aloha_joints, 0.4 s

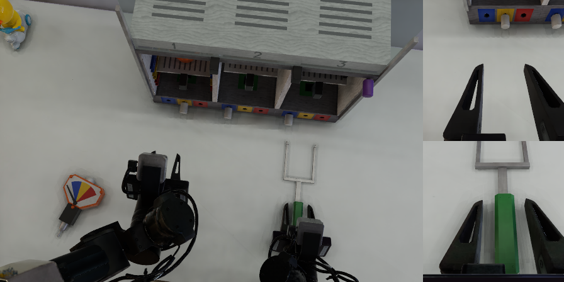R joints 64 112 -18 -48 -50 39, 251 -116 15, 89 5 -45, 5 -100 -1, 42. L joints -51 93 -37 -13 44 -34, 294 154 101, 87 4 -50, 5 -100 0, 41. Camera 147 42 855, 25 4 -97, 16 -99 0
[-0.891, 1.630, -0.645, -0.230, 0.776, -0.589, 0.43, 1.110, 1.947, -0.311, -0.846, -0.877, 0.673, 0.43]

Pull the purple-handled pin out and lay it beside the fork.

[-0.891, 1.630, -0.645, -0.230, 0.776, -0.589, 0.44, 1.135, 1.709, -0.452, -0.478, -0.903, 0.694, 0.38]
